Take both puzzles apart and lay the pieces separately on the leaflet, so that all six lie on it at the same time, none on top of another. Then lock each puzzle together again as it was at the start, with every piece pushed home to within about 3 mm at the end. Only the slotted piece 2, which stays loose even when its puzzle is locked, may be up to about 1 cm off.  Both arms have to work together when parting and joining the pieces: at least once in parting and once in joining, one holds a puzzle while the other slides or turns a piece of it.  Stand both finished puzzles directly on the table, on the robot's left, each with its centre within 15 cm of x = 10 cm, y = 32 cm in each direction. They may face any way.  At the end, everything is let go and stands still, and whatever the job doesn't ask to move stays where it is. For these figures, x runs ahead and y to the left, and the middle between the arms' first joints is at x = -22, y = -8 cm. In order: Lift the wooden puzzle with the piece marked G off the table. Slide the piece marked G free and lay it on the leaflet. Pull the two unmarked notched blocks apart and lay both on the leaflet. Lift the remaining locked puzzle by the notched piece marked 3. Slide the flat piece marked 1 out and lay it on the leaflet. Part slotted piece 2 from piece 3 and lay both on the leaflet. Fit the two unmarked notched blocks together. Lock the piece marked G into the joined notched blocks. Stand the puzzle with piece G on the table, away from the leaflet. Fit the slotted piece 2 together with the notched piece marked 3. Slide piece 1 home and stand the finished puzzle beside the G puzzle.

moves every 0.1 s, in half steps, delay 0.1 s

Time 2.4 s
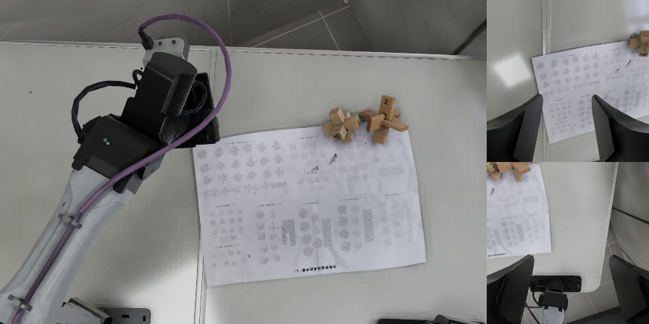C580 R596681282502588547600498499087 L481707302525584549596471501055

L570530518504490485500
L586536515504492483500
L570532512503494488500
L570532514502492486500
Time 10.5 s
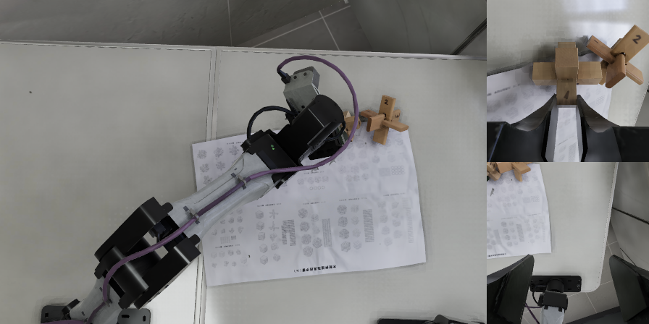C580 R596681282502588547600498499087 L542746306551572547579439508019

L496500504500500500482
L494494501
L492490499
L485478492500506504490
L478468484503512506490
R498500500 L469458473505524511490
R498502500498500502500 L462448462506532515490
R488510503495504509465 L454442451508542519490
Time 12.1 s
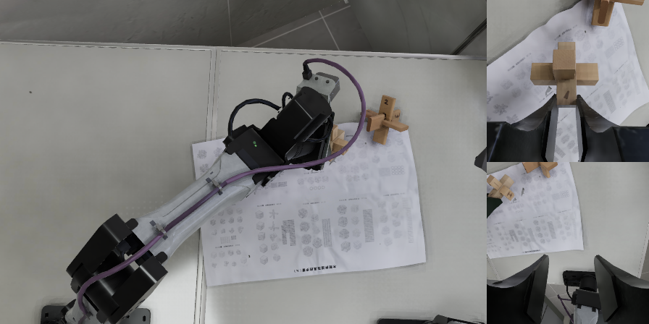C580 R585691286482592534595525483052 L532735295558576528578457454019

R416540487459524547500 L440470432510560515490
R416536485457526545500 L438470432509560513490
R418534487456526543500 L440472430509560511490
R420532485454526541500 L440474428509560509490
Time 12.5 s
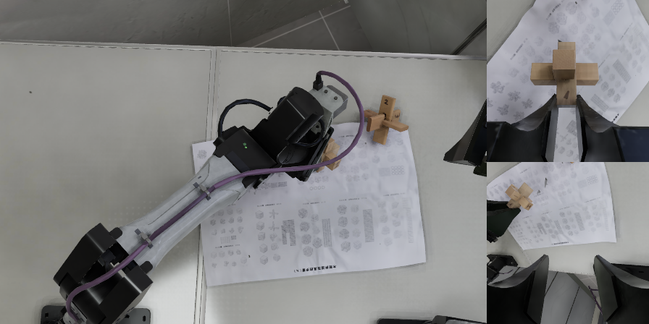C580 R576698287468592522586538467052 L526732290560578518565465432019

R420528487454528541500 L440474428511562507490
R422526487452528540500 L440476428511562505490
R422524487452528538500 L440476428510560503490
R424522488450528536500 L446478434508554501490
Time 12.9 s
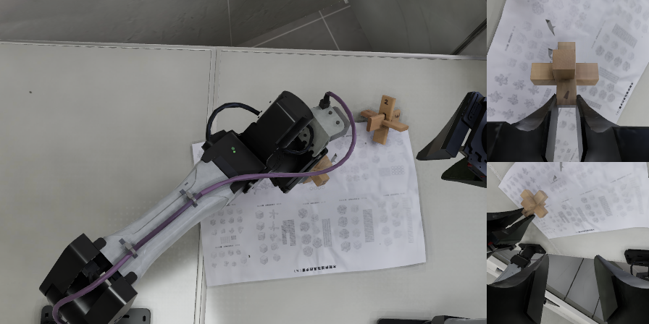C580 R567703286456589510574543449052 L521730285562578508544473415019

R424522488449528534500 L451478437506548499490
R426520490447528532500 L460482444502536500490
R428520488447528530500 L462484452498526500490
R430518488445528530500 L467486457494518503490
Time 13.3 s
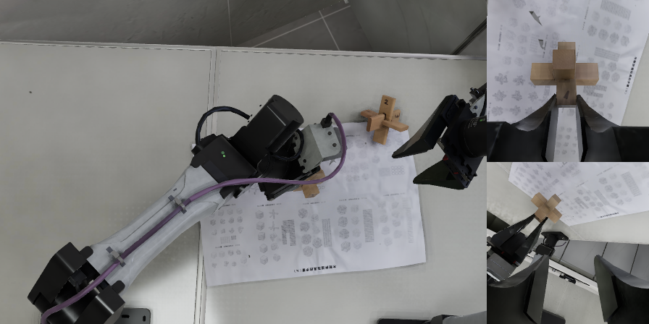C580 R558708286445584498562538431052 L518729281564577501528478407019

R432516487445528528500 L470488461492512503490
R434514487443528526500 L472488463492508503490
R434514487440528525500 L474486465492506501490
R434512487440528523500 L474486465492506501490
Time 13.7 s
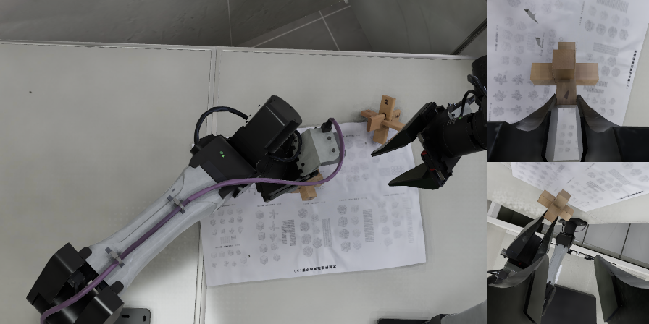C580 R550712286437576487549527417052 L518729281563577499526478406019

R436512487438528521500 L474486465492504501490
R438512489438528521500 L474486465492504501490
R440512489436528519500 L474486465492504501490
R440512489436528517500 L476484466492504501490
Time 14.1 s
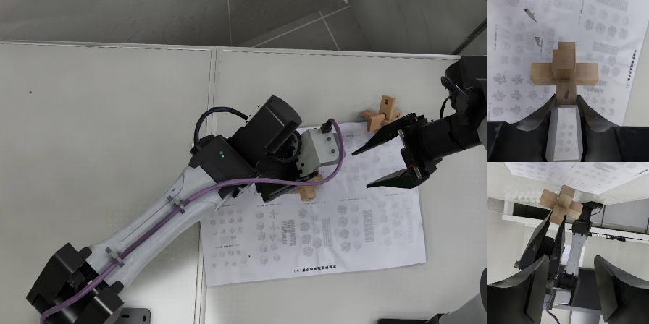C580 R543716285429567478537509408052 L518730280563577499525478406019

R442508488437526515500 L476484466492504501490
R454502487449520514500 L476484466492504501490
R460500488457516511500 L476484466492504501490
R466500488461514510500 L476484466492504501490
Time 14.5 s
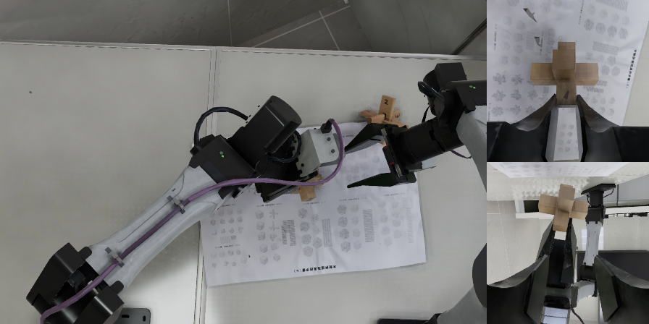C580 R537719285425560473528493404052 L517729280563577498525478406019

R466500486465512510500 L479486472494504501490
R468502483465510508500 L486490479
R472500485471508507500 L491500489
R474500485473508507500 L493506493
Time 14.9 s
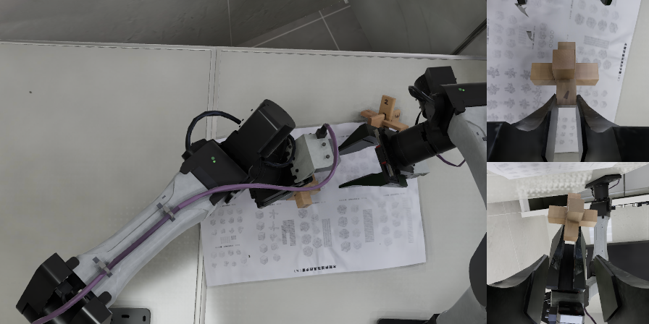C580 R534720285423557472525486404052 L515726277564577497524476406019

R474502483475506507500 L493508495
R472502481475506507500 L493508495
R476498485479504506500 L495508494
R482494486479504506500 L495506494
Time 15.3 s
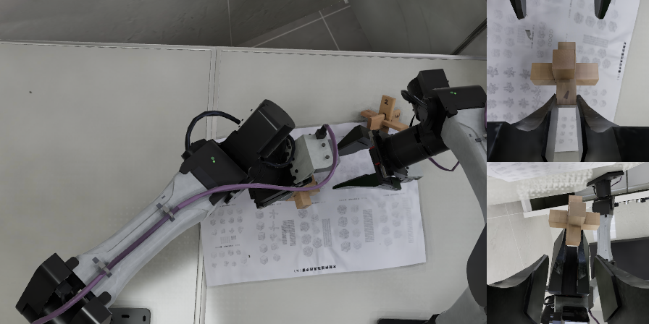C580 R532722284422556471523483404052 L515727277564577496524476406019

R487492487481504506500 L495506494
R488492485481504506500 L496506496
R488492485481502506500 L496506496
R488492485481502506500 L496506496
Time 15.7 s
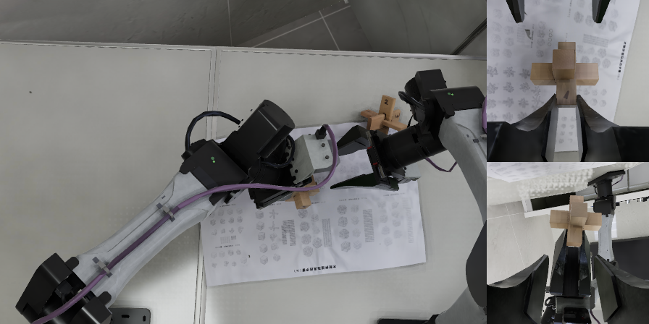C580 R532722284422556471523483404052 L515727277564577496524476406019

R488490485481502506500 L496506496
R488490485481502506500 L496506496
R488490485481502506500 L496506496
R488490485481502506500 L498504496
R488490485481502506500
R490492485483502506500
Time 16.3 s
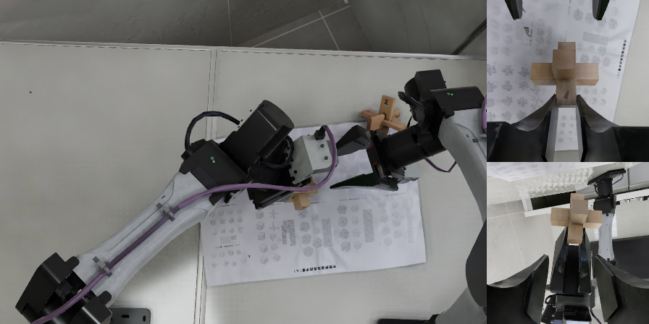C580 R531722284421554471523482404052 L515727276563577495524475406019

R492492485484502504500
R497494488488502501500
R499496488490500499500
R501498488490500499500
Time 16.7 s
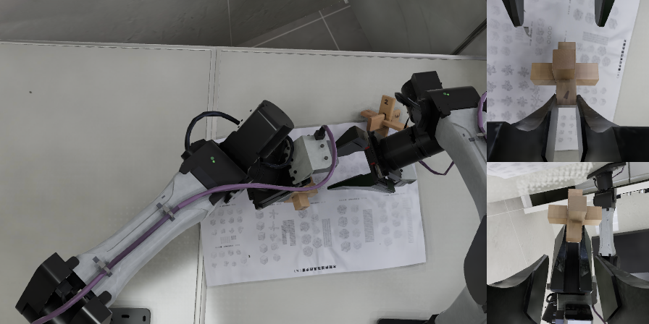C580 R530721284420552470523479405052 L515727276563577495524475406019

R501498490492500499500
R501498490492500499500
R501498490492500499500
R501498490492500499500
R501498490492500499500
R501498490492500499500
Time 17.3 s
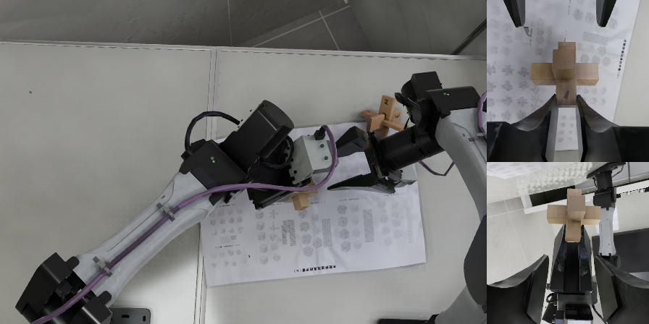C580 R530721284420552469523478405052 L515727276563577495524475406019

R499498492494500499500
R499500494
hold
hold
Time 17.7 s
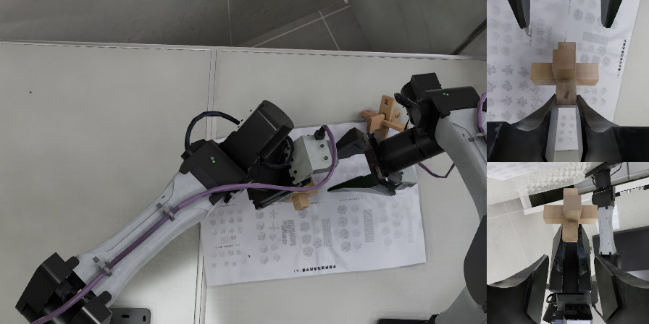C580 R530721283420551468522476406052 L515727276563577495524475406019

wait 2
R496502496
R493504495
R483510492
R475514493
R470516497508500499500
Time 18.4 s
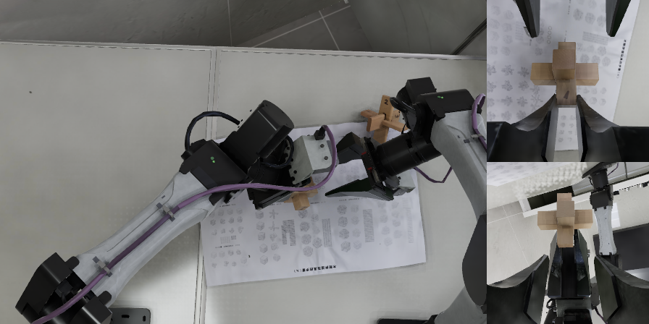C580 R528723280421550465523470407052 L515727276563577495524475406019

R472512503512500501500
R477506509514502500500
R481502512516502502500
R483498512516502502500
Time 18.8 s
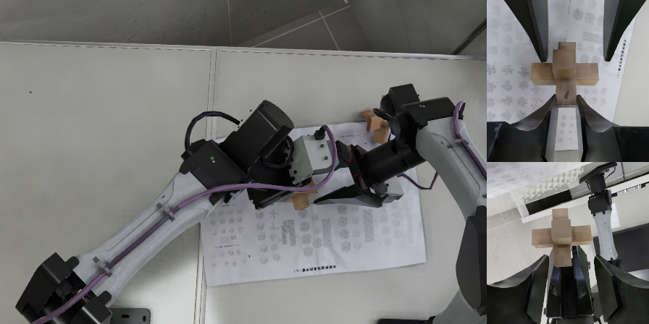C580 R525727278422551463523468408052 L515727276563577495524475406019

R483496510517502504500
R487492511517502504500
R487490511517502504500
R487488513519502506500
